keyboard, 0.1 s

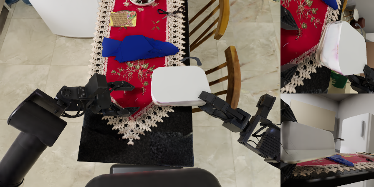R 172 612 200, -82 1 58, 6 100 7, 74. L -41 663 215, 80 58 19, 23 0 -97, 74. Camera 700, -3 94 33, 100 3 0

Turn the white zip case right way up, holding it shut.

R> a3 r7 i1 l1 x41 L> w1 x1
